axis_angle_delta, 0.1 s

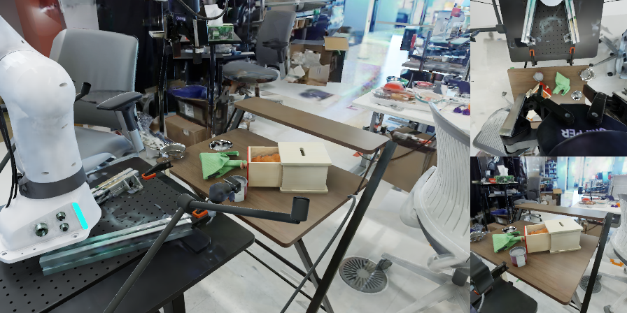R 364 12 414, -1 1 -100, -1 100 1, 89. Camera -113 -724 600, 58 66 -47, 75 -66 0

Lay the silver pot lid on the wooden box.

position: 0.4 0.4 -0.6; rotation: 0.02 0.07 -1.00 0.4; gripper: 4.9
